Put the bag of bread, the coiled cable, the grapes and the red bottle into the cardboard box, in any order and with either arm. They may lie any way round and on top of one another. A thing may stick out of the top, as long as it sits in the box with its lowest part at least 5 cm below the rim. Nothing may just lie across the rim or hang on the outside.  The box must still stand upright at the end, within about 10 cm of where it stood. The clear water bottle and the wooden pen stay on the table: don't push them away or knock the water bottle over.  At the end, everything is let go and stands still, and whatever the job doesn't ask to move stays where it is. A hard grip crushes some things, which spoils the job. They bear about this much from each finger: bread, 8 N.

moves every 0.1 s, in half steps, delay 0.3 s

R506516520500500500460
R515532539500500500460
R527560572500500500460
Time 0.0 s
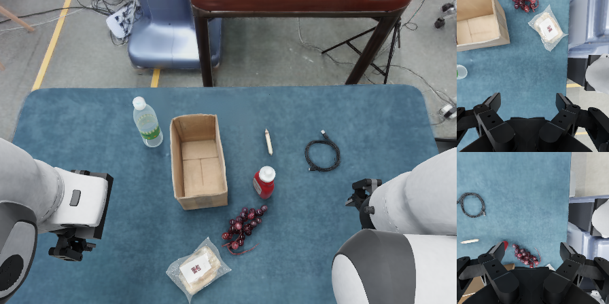C567 R563639270500600501495501400085e558555153 L441640273502600501495501400085e433556155

R536572590500500500467
R540580603500500500477
R539580605500500500487
R539580607500496488500
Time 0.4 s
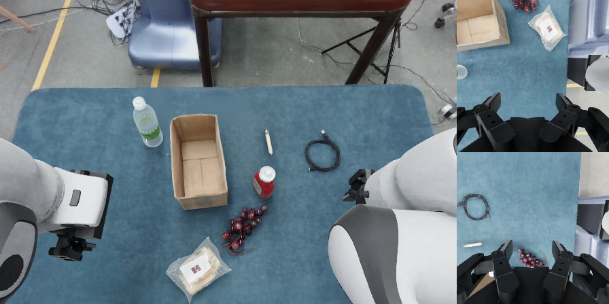C567 R567650282500600501495502400051e559551167 L441640273502600501495501400085e433556155

R541580605501492474500
R537586605501490462500
R538588601500490457500
R535592586500490459500
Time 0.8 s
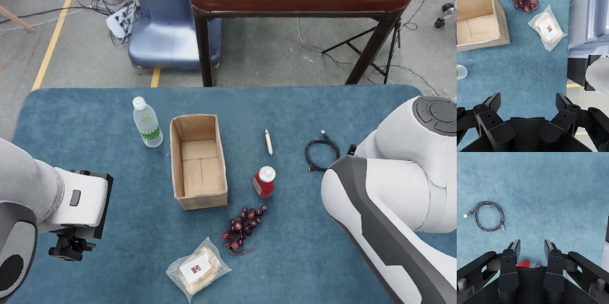C567 R575668303509600502498502400038e561550198 L441640273502600501495501400085e433556155

R529594573499492463500
R517586550501494476500
R511578537501498486500
R509558518
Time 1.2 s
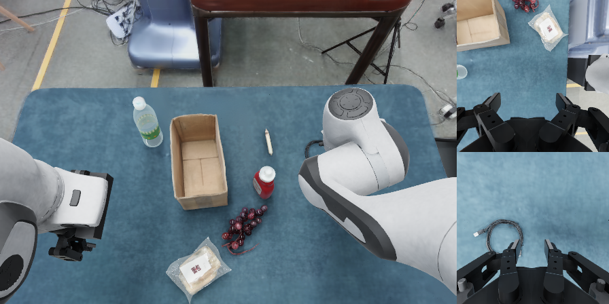C567 R582687321536593502507500400038e562558223 L441640273502600501495501400085e433556155

R507550507
R499526504
R502506502
R501494504
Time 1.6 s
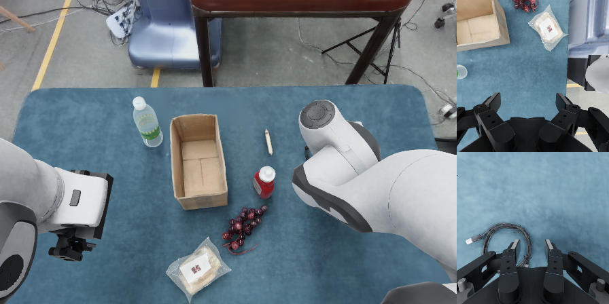C567 R583701325542591503508499400038e561565236 L441640273502600501495501400085e433556155

hold
hold
hold
hold
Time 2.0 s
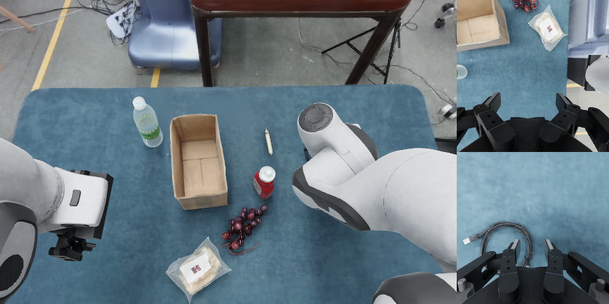C567 R583702325542591503508500400038e561567238 L441640273502600501495501400085e433556155

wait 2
R501516504
R499534508500504500500
R499546508
R499542506
R502526502
R500518502
